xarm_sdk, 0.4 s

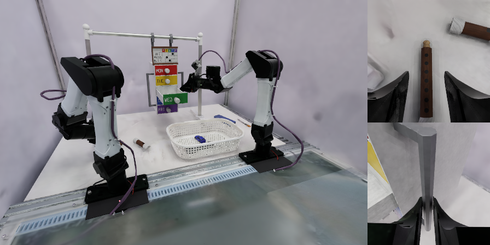R 447 -81 237, 71 70 0, 70 -71 0, 12. L 265 337 67, 65 -64 -41, -70 -71 1, 47. Camera -499 243 456, 86 -30 -40, -33 -94 0
right.set_servo_cartesian([447.1, -81.2, 236.6, 29.3, -89.7, -164.9])
right.set_gripper_position(113)
left.set_servo_cartesian([265.4, 336.8, 66.8, 178.4, -65.9, -42.9])
left.set_gripper_position(449)

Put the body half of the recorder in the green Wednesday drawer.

right.set_servo_cartesian([447.3, -81.3, 236.5, 34.5, -89.6, -170.2])
right.set_gripper_position(0)
left.set_servo_cartesian([274.9, 330.2, 50.9, 178.4, -65.9, -43.4])
left.set_gripper_position(454)
